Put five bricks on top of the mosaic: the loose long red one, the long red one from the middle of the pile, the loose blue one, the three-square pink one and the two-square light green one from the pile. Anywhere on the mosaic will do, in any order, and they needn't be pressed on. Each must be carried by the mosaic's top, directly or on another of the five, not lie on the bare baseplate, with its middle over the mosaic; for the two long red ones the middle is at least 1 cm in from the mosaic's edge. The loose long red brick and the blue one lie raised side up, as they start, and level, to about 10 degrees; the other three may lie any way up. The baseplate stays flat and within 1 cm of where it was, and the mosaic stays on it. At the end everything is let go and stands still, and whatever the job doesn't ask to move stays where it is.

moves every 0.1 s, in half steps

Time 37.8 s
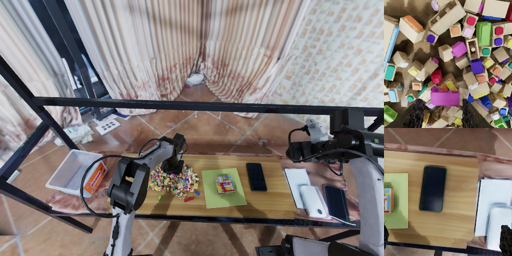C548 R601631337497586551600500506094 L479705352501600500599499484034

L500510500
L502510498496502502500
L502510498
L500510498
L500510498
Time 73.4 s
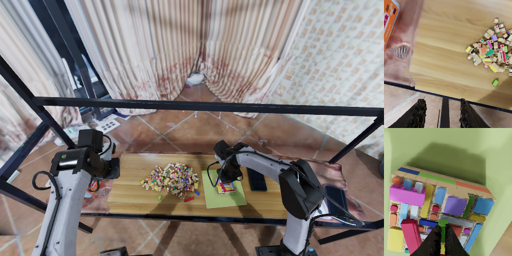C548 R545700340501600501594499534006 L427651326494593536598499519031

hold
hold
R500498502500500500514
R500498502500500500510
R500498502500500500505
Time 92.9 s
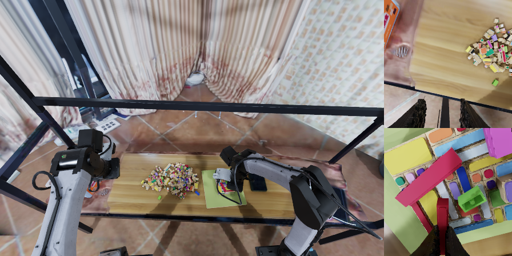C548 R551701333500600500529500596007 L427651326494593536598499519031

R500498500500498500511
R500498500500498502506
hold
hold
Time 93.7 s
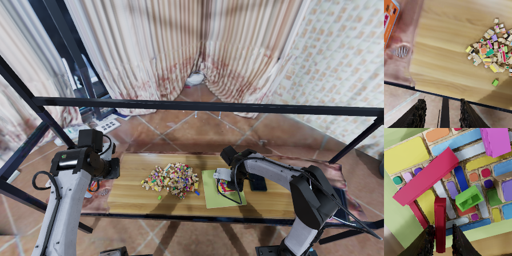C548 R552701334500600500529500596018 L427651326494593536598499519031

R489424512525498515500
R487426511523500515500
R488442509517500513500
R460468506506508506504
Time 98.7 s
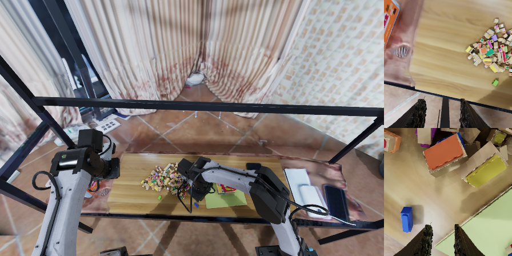C548 R512704323504600498568499573021 L427651326494593536598499519031

R483464469506508506500
R487470471504508506500
R487478475504508506500
R487480483506508508500
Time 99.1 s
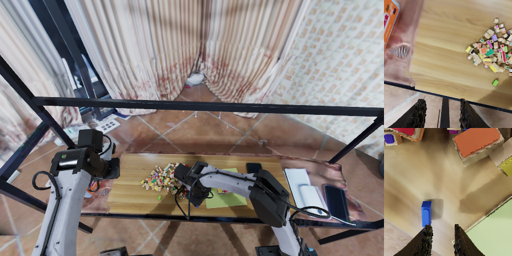C548 R510704318504600498571498571021 L427651326494593536598499519031

R486480489506508508500
R486480491506506508500
R488482495506506508500
R490486498506504506500
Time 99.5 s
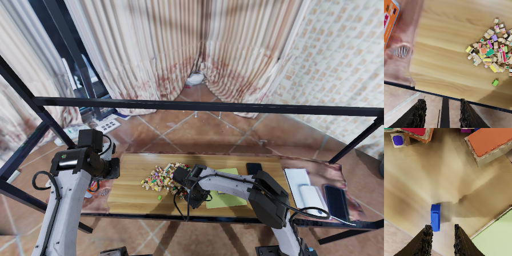C548 R509705317503600499573498569021 L427651326494593536598499519031

R492490498506504506500
R492488500506504506500
R496488500504502504500
R496486502504502504500
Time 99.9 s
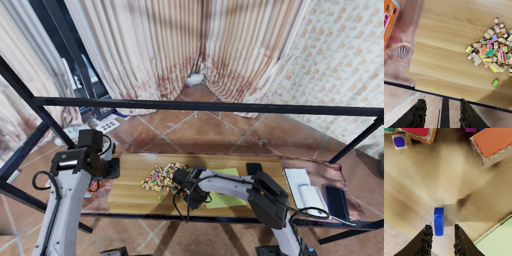C548 R508706316503600499574498567021 L427651326494593536598499519031

R498484502
R498484502
R498484500
R500484500
R500484500
R500484500
R500484500
R500484500
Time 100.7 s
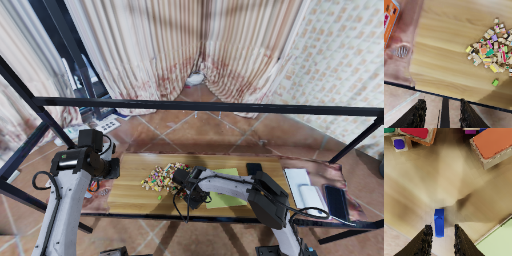C548 R508706316502600500574499567021 L427651326494593536598499519031

R500484500
R498484502
R498484502
R496484502
R496484502
R494492502504500506500
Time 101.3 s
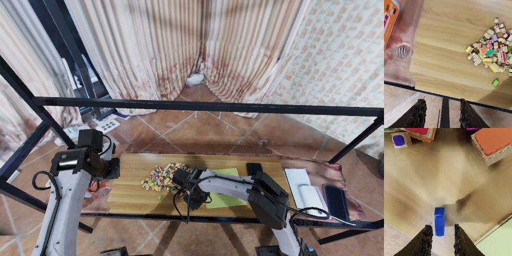C548 R508707316503600499574498567021 L427651326494593536598499519031

R492498502504500506500
R492502502504500508500
R488502503504500508500
R490504506504500506500
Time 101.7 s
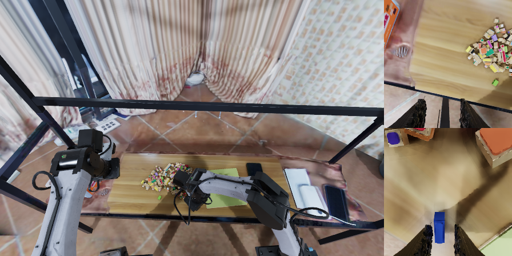C548 R509709316502600500574499567021 L427651326494593536598499519031

R488504505504502506500
R490500506504500506500
R494500502
R498498502500500500500
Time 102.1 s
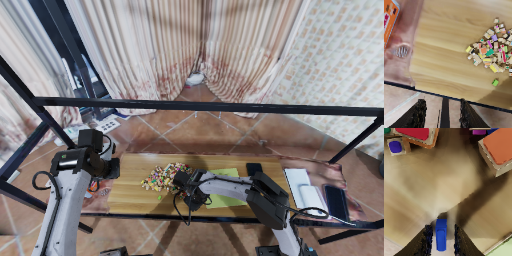C548 R508710316500600501574499567021 L427651326494593536598499519031

R500494500
R500494500
R500494500
R500494500
R500494500
R500494500
R500494500
R500494500
R500494500
R500494500
R500494500
R498494502
R496494502
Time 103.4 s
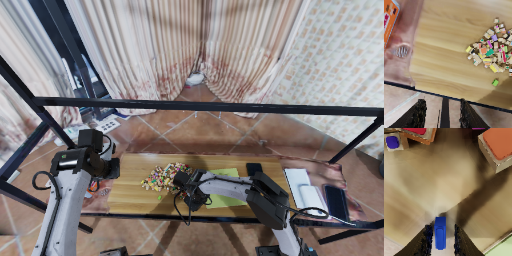C548 R508710316501600501575499567021 L427651326494593536598499519031

R496494504
R496496502
R496496502
R496496502
R496496502500500500495
R496496502500500500495
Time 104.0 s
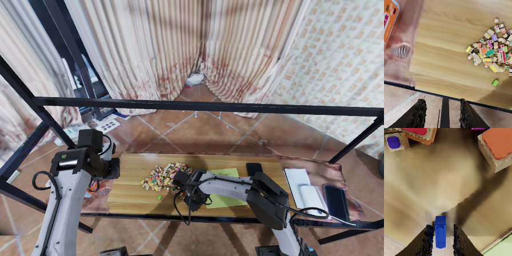C548 R508709316501600501575499567018 L427651326494593536598499519031

R496498504500500500494
R498500502500500500494
R498500502500500500494
R498502502500500500495
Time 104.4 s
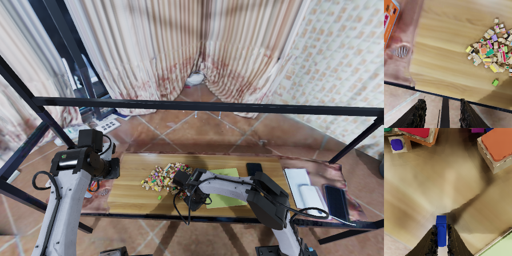C548 R508709316501600501575499567009 L427651326494593536598499519031

R498502502500500500495
R498502502500500500495
R498502502500500500495
R498502502500500500495
R498500502500500500495
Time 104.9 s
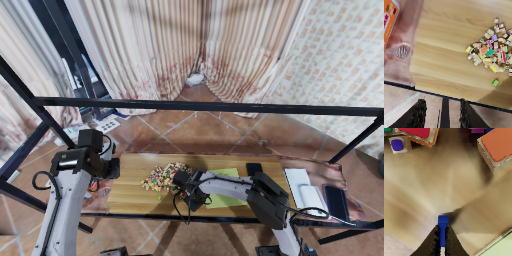C548 R508709316501600501575499567006 L427651326494593536598499519031

R498502502500500500507
hold
R500504500
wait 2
R500504500
R502504500
R502504500
R502506500
R502504500
R502504500
R502504500
R502504500
R498490502502500502500
R494474504504500506500
R490450506507500512500
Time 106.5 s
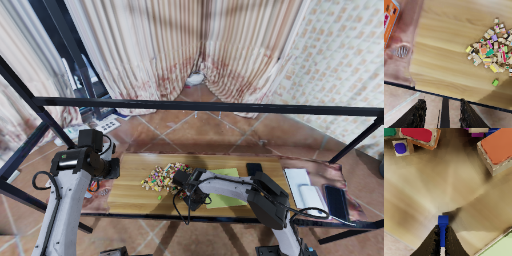C548 R507708316500600501575499567006 L427651326494593536598499519031

R484426509511500519500
R486408509511498519500
R490406510509498516500
R513418519506484506500
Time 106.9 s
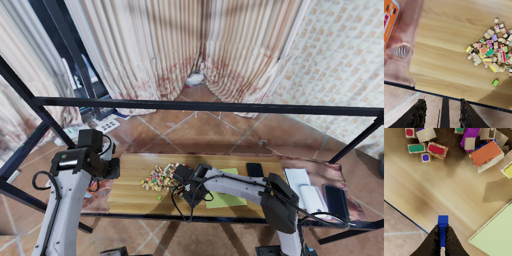C548 R505697317492600505574502567006 L427651326494593536598499519031

R539432528504472498500
R564444537504458494500
R580448550504452492500
R564458539504458494500
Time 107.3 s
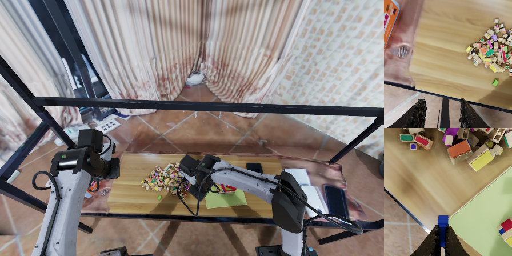C548 R512689322494600505563500577006 L427651326494593536598499519031

R566472535502454494500
R568482535502446494500
R580486538502440494500
R594492540500438492500
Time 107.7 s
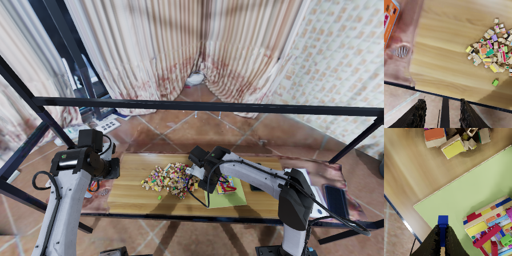C548 R521686328495600504545499589006 L427651326494593536598499519031

R599498529498436492500
R595502522496434490500
R595502516496432492500
R593500516496432492500
